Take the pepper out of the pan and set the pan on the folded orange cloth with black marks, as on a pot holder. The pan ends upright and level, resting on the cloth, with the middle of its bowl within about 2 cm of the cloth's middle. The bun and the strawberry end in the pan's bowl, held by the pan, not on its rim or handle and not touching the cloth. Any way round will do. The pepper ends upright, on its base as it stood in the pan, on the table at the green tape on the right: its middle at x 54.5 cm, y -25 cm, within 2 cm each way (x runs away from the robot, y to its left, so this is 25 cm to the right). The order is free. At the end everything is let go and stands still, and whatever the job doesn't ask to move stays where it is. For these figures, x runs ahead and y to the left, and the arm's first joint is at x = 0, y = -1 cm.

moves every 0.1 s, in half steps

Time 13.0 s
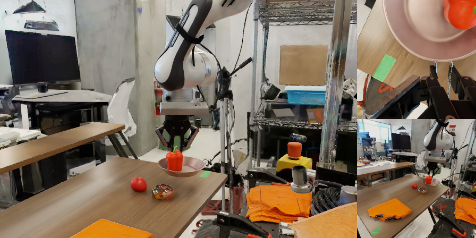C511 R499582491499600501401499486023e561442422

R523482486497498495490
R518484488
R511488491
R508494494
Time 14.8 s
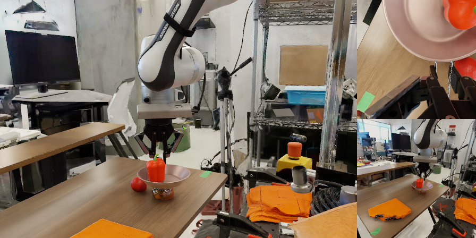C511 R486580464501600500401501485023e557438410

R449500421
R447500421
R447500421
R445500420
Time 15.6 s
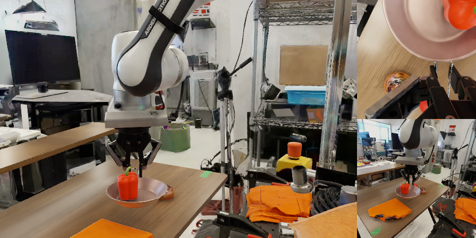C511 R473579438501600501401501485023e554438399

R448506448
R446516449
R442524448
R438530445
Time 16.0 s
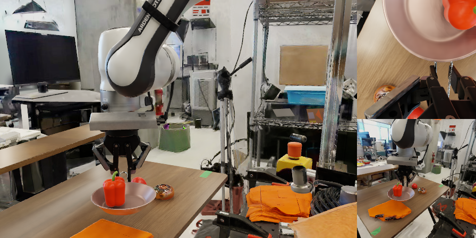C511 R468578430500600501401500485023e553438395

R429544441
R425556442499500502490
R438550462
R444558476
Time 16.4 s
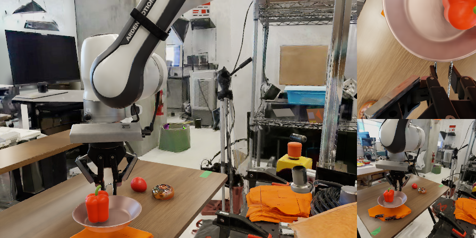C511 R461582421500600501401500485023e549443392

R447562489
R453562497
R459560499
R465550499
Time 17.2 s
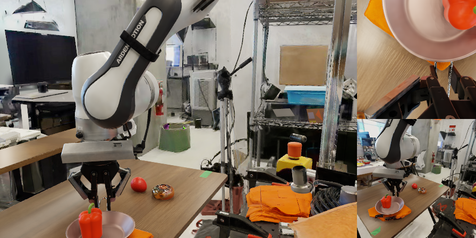C511 R458591420502600502401502485023e544450391

R473520499498502508526
R473520499496502505526
R474522497496502505518
R476500497496500505509
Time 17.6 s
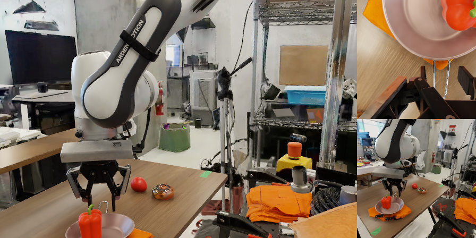C511 R457591420501600502401501485049e544450391

R478480498496500505500
R480444498496500505500
R484412498497498503500
R490382497496494501514
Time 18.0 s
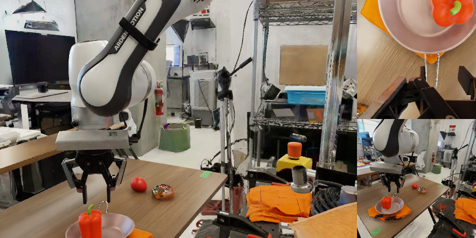C511 R454583420499600501401499485050e546447391

R499366498498490499514
R507364483498488499523
R513370468499486498513
R519410439499486498521
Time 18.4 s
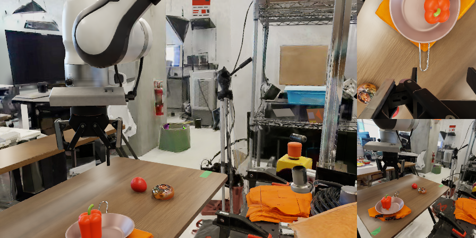C511 R453562418499600501402499481071e553437390

R521446419499486498514
R522478415499488498510
R519514418499490498510
R516534428499492498505
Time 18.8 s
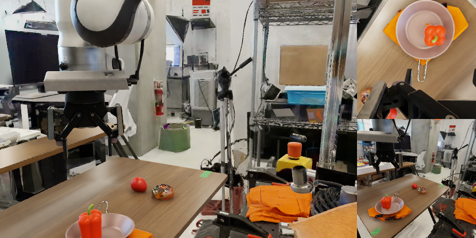C511 R455556405500600500403500475085e558432386

R511544439500492500506
R503540453
R494542471501496504500
R489544487499496504500
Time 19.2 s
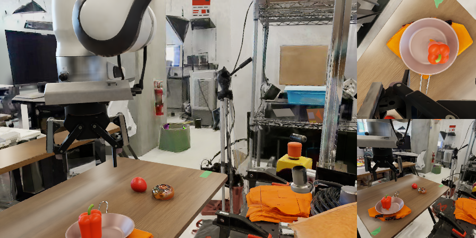C511 R458560398502600500404502472088e558432384

R485546494499496504500
R482546497498496506500
R480544497498496506500
R480542497498494506500
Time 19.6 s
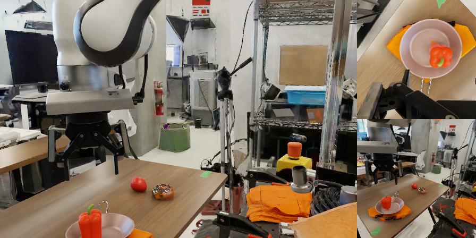C511 R459564398503600501404503472088e556433384

R480540497498494506500
R478540496498494506500
R478534496498494506500
R478530496498494506500
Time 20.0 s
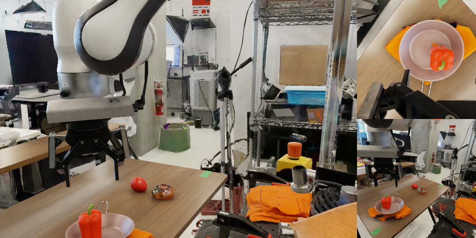C511 R459567397503600501404503472088e555434383

R478524498498494506500
R478520498498494508500
R478520498498494508500
R480520498498494506500
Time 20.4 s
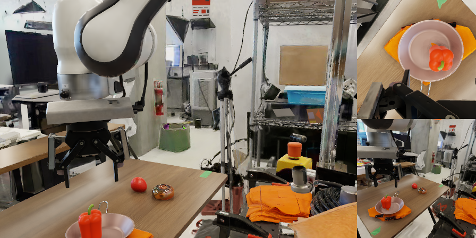C511 R459567397503600501404503472088e555435383

R482520499498494506500
R482520499496494505500
R482520499496494505500
R482520499496494505500
R482520499496496505500
R482520499496496505500
R484518500498496506500
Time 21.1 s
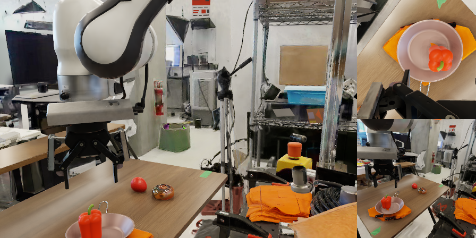C511 R458568397502600501404502471088e555435384

R484516498499496504500
R484512498
R484512498
R486512498
R485512500
R485512500
R485512500
R485512500
R485512500
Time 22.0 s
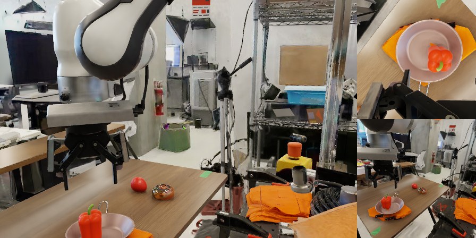C511 R458568397502600501405502470088e554435384

R486510498
R487508501
R489504501
R490500499
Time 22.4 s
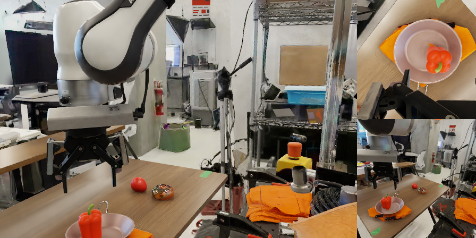C511 R457569397501600501405501469088e554436384

R490498499
R492498500
R492500500
R492500500
R492500500
R492500500
R492500500
R492500500
R494500500
R496500501
hold
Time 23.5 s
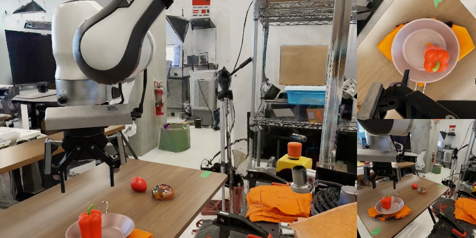C511 R456569397500600501405501469088e553437384

hold
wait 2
R499526502498502499491
R496554505498502499491
R496574507498502499485
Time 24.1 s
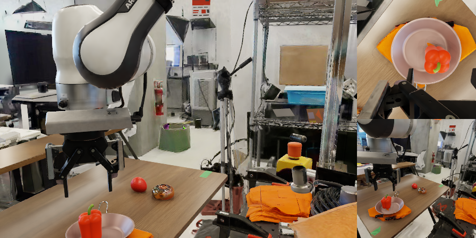C511 R456571398501600501405501469079e553437384

R494586507499504502493
R493576502499504502494
R492564498
R491544495
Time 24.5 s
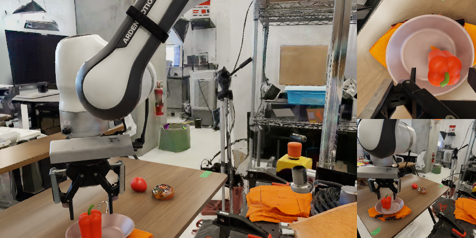C511 R457584399501600501405502470072e547444385

R491530495
R491518495
R493512496
R495506496498502501460
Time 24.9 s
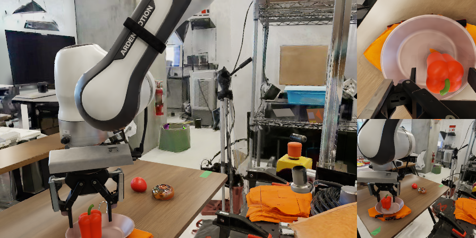C511 R456588399501600502405501470071e546447385

R495504496498502501460
R497502497498502501460
R497502497498502501460
R499502498498502501460
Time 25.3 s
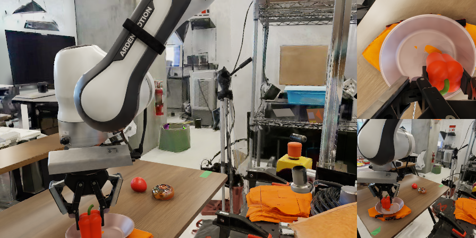C511 R456588399501600501405501470043e545447385

R499502496498502501460
R499482496498502501460
R499462496498502501460
R507428504
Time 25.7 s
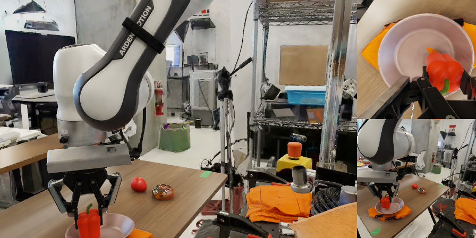C511 R455587399500600501405500470043e546446385

R517396513
R540396536
R562408555
R578432563497502495490
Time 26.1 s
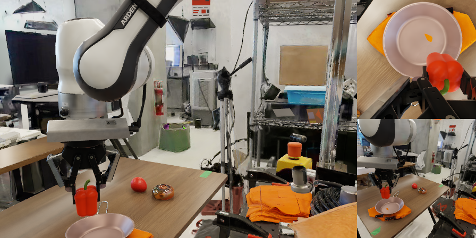C511 R454575404498600501405498470043e550440387

R574456548498502493490
R570468538498502493490
R563474528
R558476524
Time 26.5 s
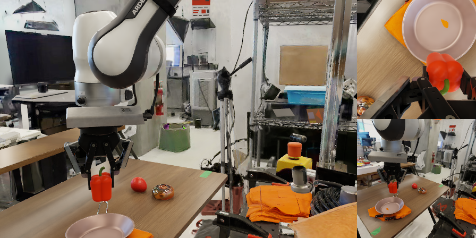C511 R459572411498600500404499471043e554436390

R554476521
R548476520
R545476517
R544476514
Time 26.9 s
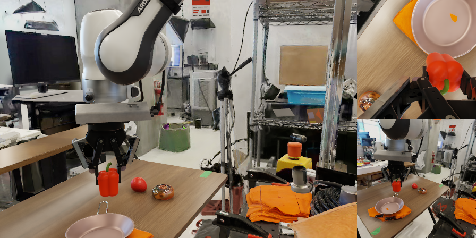C511 R463571415499600500404499471043e555435391

R542478512
R542478512
R539480511
R536480506
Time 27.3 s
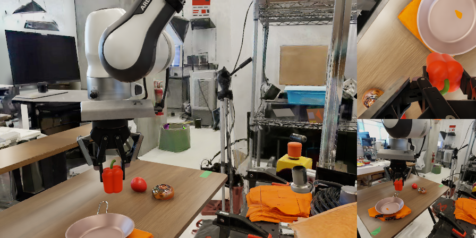C511 R464570417499600500404500471043e556434392

R532482503
R530484498
R530484498
R528484497
R528484497
R528484497
R528484497
R528484497
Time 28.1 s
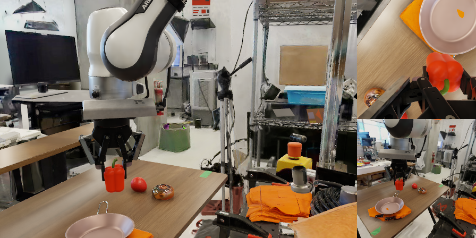C511 R465570417500600500404500471043e557433392

R526484497
R520488495
R512492495
R506498493
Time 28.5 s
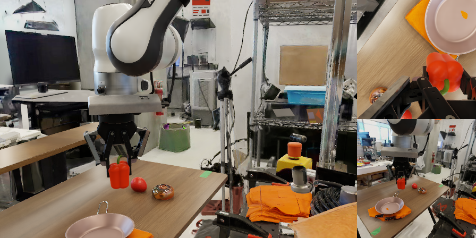C511 R468568418500600500404500471043e559431392

R504500495
R504502495
R501502496
R501500496
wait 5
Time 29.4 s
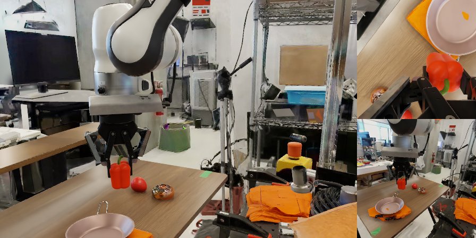C511 R468568417500600500404500471043e559431392

hold
hold
hold
hold
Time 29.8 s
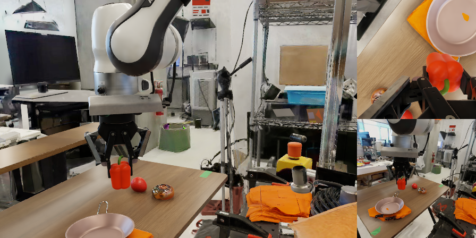C511 R468568417501600500404501471043e559431391

hold
R513500527
R530500550
R540500563
R552500575
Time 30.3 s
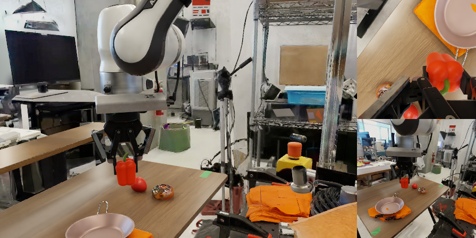C511 R472568423501600500404501471043e560430393

R555500578
R556500580
R542500557
R542500557
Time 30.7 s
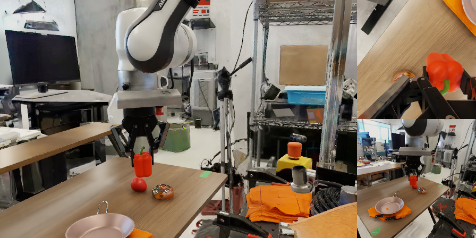C511 R480568435503600500404503472043e563429397

R541500561500498506490
R547502571502498507490
R535502560502498507490
R539502563502498507490
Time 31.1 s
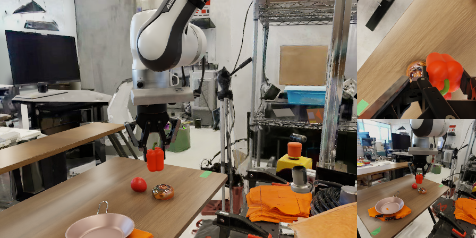C511 R486568444503600499404503471043e565428400

R538500565502498507490
R544502574502498507490
R535502562502500507490
R536502564502500507490
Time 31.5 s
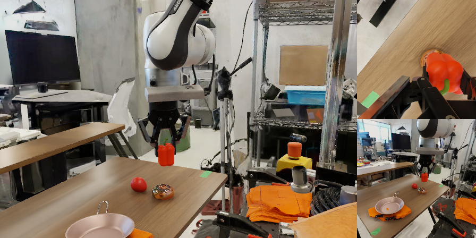C511 R492568453503600499404502471043e567427403

R537502567502498507490
R543502576503498505490
R535502562503498505490
R536502566503500505490
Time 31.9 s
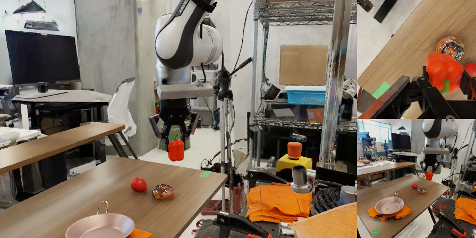C511 R499568464503600499404502471043e568427407

R537502567503500505490
R541502576503498505490
R532502563503498505490
R533502567503498505490
